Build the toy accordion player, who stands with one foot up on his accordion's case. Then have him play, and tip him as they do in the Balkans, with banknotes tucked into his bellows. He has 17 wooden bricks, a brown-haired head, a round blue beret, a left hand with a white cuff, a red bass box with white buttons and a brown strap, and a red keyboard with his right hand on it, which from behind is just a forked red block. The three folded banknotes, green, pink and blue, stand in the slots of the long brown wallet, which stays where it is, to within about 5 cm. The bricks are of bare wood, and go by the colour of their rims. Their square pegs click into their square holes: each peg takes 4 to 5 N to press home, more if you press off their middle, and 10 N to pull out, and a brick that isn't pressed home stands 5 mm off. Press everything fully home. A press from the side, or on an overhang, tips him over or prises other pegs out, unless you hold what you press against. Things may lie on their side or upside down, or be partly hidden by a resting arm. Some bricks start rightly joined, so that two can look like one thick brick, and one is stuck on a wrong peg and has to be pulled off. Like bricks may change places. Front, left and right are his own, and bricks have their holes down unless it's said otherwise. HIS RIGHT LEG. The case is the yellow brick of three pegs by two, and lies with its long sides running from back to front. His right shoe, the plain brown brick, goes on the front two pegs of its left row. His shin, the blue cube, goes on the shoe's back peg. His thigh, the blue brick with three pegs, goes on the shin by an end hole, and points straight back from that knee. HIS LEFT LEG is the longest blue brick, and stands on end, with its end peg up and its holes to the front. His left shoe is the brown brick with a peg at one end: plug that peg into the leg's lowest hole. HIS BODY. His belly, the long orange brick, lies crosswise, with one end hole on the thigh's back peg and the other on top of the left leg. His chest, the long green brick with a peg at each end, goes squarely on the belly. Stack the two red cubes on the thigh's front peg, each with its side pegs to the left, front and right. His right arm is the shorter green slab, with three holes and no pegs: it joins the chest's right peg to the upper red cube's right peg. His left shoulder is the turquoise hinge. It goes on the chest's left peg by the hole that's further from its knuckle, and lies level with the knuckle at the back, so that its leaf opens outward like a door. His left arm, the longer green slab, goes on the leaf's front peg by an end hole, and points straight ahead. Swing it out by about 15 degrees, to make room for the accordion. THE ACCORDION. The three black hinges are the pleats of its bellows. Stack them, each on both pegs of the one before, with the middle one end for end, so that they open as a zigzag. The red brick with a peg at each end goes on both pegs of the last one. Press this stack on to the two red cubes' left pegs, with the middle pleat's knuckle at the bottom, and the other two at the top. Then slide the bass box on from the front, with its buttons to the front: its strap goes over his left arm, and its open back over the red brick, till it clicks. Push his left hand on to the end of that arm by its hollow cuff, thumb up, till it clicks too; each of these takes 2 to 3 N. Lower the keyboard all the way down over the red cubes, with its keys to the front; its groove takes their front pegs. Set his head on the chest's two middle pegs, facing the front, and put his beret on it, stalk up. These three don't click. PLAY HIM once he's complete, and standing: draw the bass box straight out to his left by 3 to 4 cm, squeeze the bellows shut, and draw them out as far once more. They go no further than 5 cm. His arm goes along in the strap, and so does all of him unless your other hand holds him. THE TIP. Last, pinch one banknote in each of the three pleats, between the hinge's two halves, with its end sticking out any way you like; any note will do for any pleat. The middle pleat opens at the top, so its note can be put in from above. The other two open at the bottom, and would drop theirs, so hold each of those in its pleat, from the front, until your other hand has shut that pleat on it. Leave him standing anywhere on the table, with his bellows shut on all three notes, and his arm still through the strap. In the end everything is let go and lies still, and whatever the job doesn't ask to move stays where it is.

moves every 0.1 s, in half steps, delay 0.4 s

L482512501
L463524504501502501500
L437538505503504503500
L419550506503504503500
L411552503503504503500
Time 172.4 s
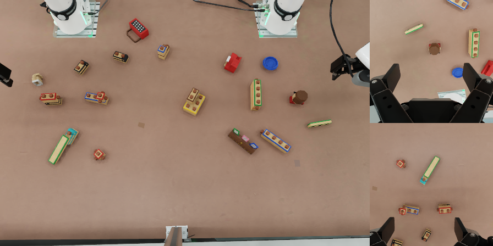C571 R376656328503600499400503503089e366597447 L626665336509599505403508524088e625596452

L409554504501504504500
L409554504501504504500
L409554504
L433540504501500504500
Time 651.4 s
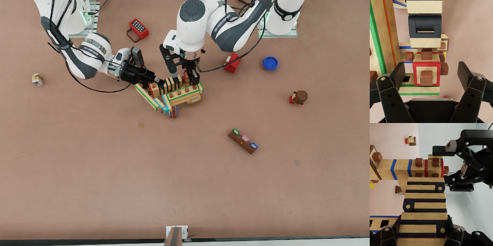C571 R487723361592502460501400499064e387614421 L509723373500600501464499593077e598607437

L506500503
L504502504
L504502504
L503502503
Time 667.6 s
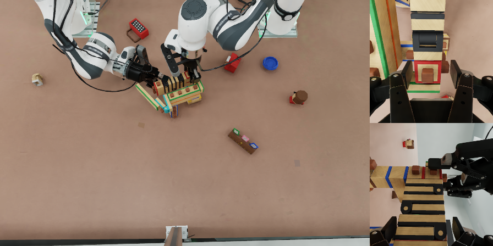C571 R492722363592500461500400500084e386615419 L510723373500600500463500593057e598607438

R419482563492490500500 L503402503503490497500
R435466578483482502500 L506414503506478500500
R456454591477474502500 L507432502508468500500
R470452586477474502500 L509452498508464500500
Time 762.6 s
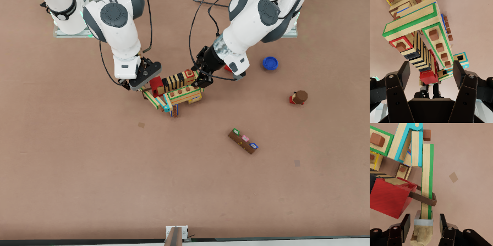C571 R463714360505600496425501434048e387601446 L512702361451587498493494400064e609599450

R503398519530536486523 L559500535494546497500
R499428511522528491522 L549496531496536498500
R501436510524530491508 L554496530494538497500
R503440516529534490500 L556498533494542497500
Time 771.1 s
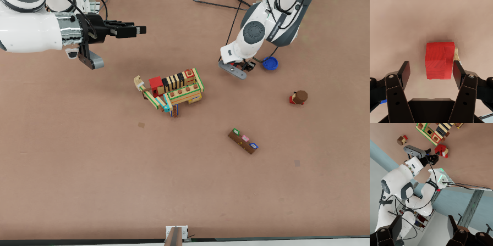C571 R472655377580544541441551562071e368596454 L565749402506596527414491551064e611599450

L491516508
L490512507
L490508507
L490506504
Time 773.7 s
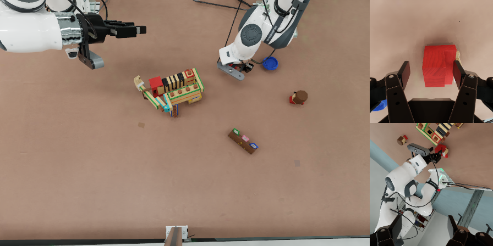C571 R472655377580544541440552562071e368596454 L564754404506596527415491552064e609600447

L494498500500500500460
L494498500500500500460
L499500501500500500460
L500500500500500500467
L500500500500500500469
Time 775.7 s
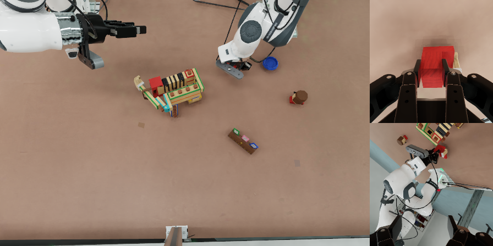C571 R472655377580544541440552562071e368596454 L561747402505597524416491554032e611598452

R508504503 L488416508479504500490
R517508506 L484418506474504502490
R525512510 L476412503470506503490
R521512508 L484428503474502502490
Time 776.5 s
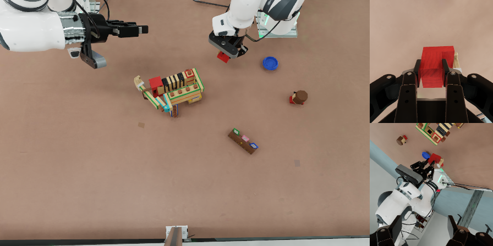C571 R475656378580545541440551561071e368596454 L549721400499600504423497563032e621595472

R539518519504504496500 L462416494460508509490
R532514517505504493500 L468422494463506509490
R528512516505504493500 L468422494461506511490
R525510515505504493500 L465420491460506509490
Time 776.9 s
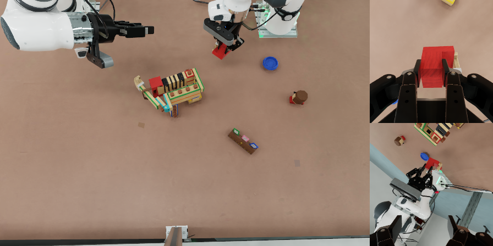C571 R479658380578546541438551560071e370596453 L542712399495599489427504568032e625595479

R521508514503504494500 L472428490463504509490
R515504511503504494500 L468426489463506509490
R511502509502504493500 L468422483460506509490
R507500507503504492500 L477430480463504509490
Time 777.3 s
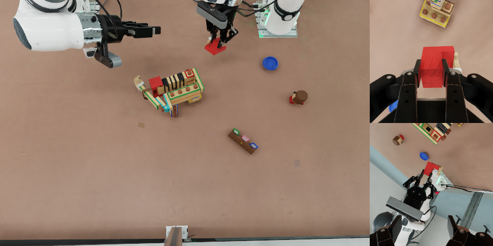C571 R482660381578546541438550561071e371596453 L535703398489596475430511571032e627595485

R505500506505504493500 L474426477460504509490
R505500506505504493500 L470422476458504511490
R505498506502504493500 L477430478463502509490
R505498506502504493500 L471426477460504509490
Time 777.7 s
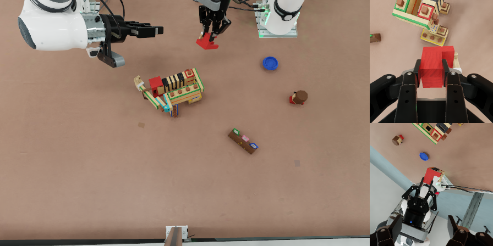C571 R484661382578546541438550561071e372596453 L525693397480589459435520574032e628597490

R504498507502502493500 L467422476457504512490
R505498509503502494500 L473430476463502509490
R505498509503502494500 L469430474460502509490
R505498509503502494500 L467428473458504511490
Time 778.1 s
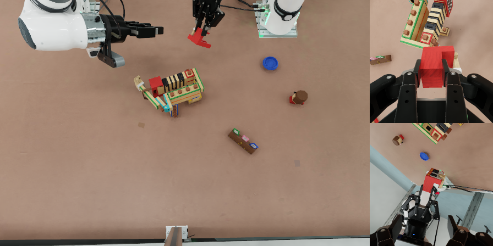C571 R484661382579546541439550561071e372596453 L517684396472580446439529574031e627598495

R504498507503502494500 L470432473463502509490
R504498507503502494500 L474438472464500508490
R504500507503502494500 L479444473467500508490
R503500506503502494500 L480448475468500510490
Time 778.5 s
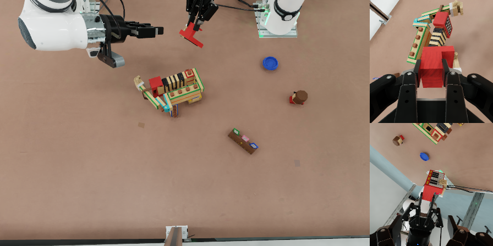C571 R484661382579546541439550561071e372596453 L509677395464567435442538572031e622600501

R503500506503502494500 L486454475471498507490
R503498506502502493500 L494458476476496506490
R503498506502502493500 L497462479477494505490
R503500506500502494500 L497462479478494506490
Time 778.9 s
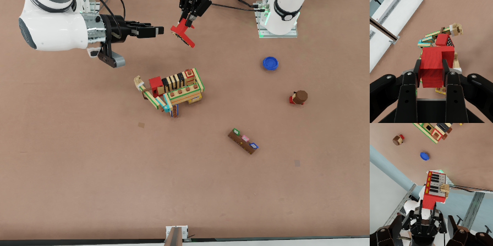C571 R484661382579546541439550561071e372596453 L503671394457557430444544570031e616603506

R501500504 L495464480478494506490
R501500504 L494466478478494506490
R501500504 L495466477480494505490
R501500504 L501470477483494505490
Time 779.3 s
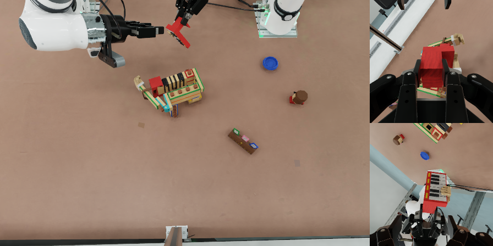C571 R485661382579545541439550562071e372596453 L500669393455551427444548568031e610607511

R501500504 L505472479487492504490
R500500506 L509476481489492502490
R498498504 L509478483491492502490
R496496504 L509478483491492502490
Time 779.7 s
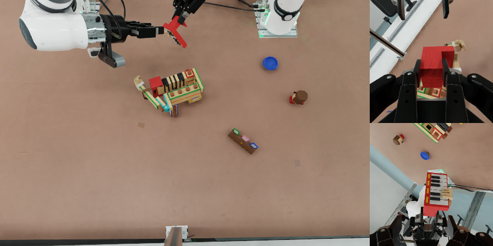C571 R485661382579545541439550562071e372596453 L498667393453546425445551566031e607609514

R497494503 L509478483491492502490
R497494503 L509478483491492502490
R497494503 L509478483491492502490
R497494503 L509478483491492502490
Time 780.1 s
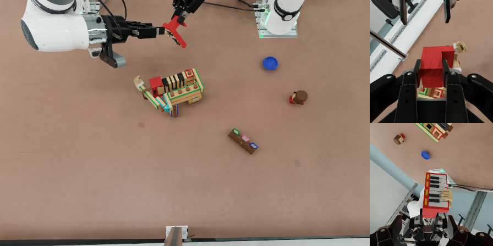C571 R485662382580544541440550562071e372596453 L498667393453545424445551565031e605610515

R497494503 L509480483491492502490
R494494503 L508484488493494501490
R496496504 L505492493496496501490
R496496504 L502498496
R497496503
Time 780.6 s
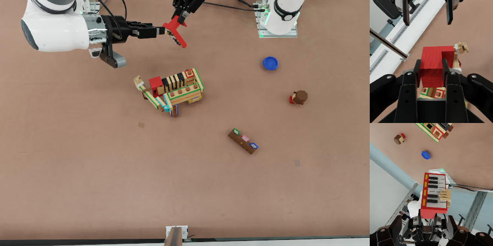C571 R485662382580544541441551562071e372596453 L498665391454543423443552564031e605611516

R497496503
R499496501
R499498501
R499498501
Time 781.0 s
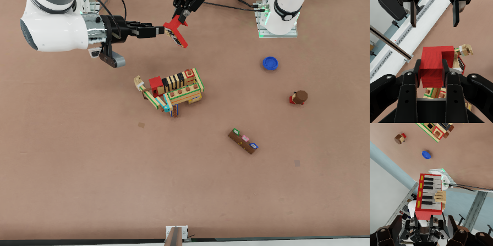C571 R485662383580544540441551562071e371596453 L499664391454542421442553562031e604613517

R499498501
R499498501
R499498501
R499498501
R499498501
R499498501
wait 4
R512510508504498502500
R521516514506498503500
R526520517507496505500
R529522514505498506500
R529522506504500504500
R528522501
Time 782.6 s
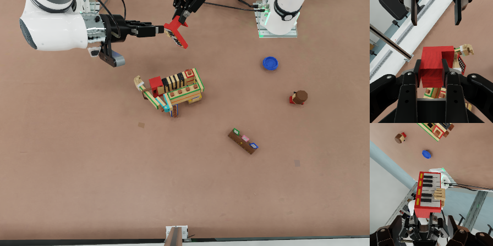C571 R485661384580543541441551562071e371596453 L499664390455542421442553562031e603613517

R527520500
R524518500
R525518501
R524518500
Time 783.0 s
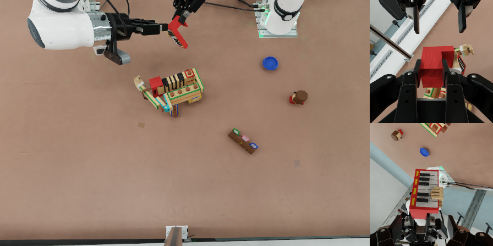C571 R488663387580543542440551562071e372596453 L499664390455542421442553562031e603613517

R521516497
R517514495
R513512494
R512510492
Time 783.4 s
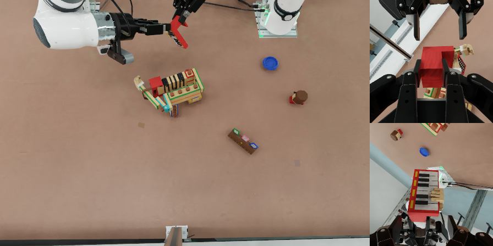C571 R490664388580543542440550562071e373596453 L499664390455542421442553562031e603613517

R512510492
R512510492
R512510492
R512510492
R512508492
R509506492
R508500490
R505494490
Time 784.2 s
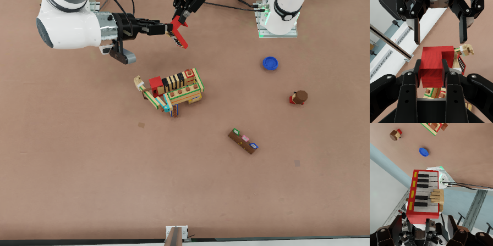C571 R491665388580544542440550562071e373596453 L499664390455542421442553562031e603613517

R503492489
R503492489
R502492490
R502494490
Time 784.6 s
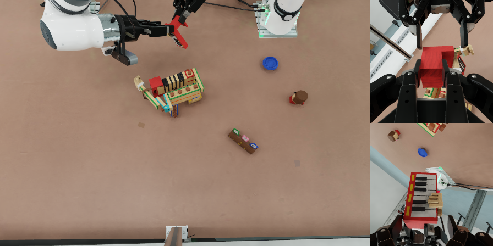C571 R492667389579544543439549563071e374597452 L499664390455542421442553562031e603613517

R502494490
R502494490
R502494490
R502494490
R503494492
R502496496
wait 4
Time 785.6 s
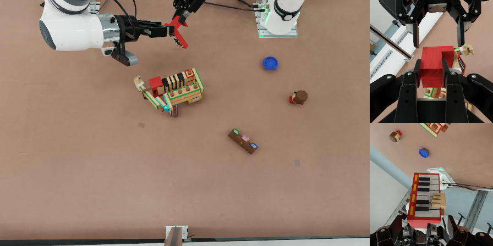C571 R492666387580544542440549563071e374597452 L499664390455542421442553562031e603613517

R499500501501498501460
R499500501501498501460
R499500501501498501460
R499500501500498500460
R498500504500498500460
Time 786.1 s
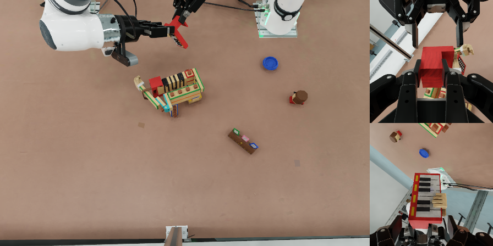C571 R493666387579544542440549563070e375597452 L499664390455542421442553562031e603613517

R498500504500498500460
R498500504500498500460
hold
hold
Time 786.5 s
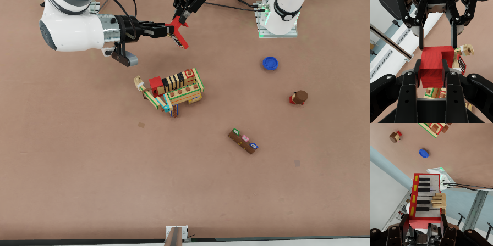C571 R493666387579544542440549563050e375597452 L499664390455542421441553561031e603613517

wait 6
L500500503499500499514
L501500501499500499512
L501500501499500499512
L501500501499500499508
R499502496
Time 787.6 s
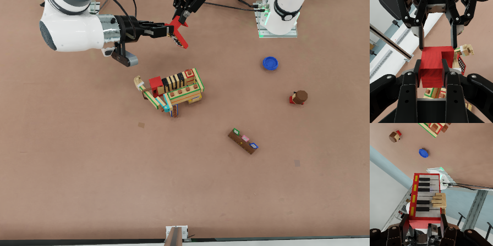C571 R492666387579544542439549563050e375597452 L499664390455542421441553562031e603613517

R497502494 L506498497
R496502493 L504498496
R496502493 L506498497
R497502494 L506498497
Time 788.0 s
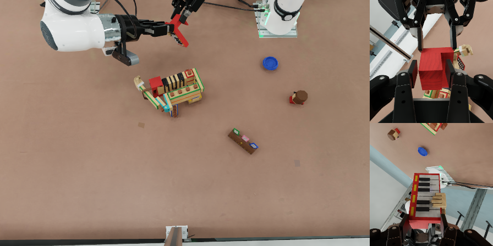C571 R493666388579543543439548563050e375597452 L498665391454542421442553562043e604613517

R497502494 L504498496
R497502494 L504498496
R497502494 L515490513
R497502494 L525480531
R497504494 L544468549501496499500
R499504496 L568464560503494497500
R499504496 L576470560504494496500
R496500501491494502490 L593480543509488495500
R494496505483488505490 L607492522513482494500
R492490510476484506490 L616498506517478492500
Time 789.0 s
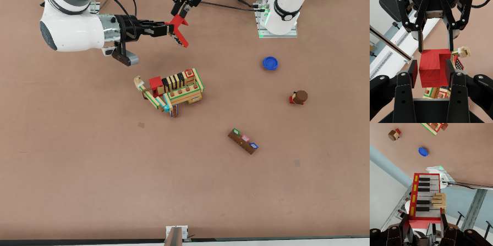C571 R492666388579544543439549563050e375597452 L500659396454541421441552561043e611613519

R495488513479486503490 L593510502515484492500
R496486517479484503490 L592522495519484491540
R492486521477482502490 L597534488520482490540
R488484522474480504490 L608540483525480488540
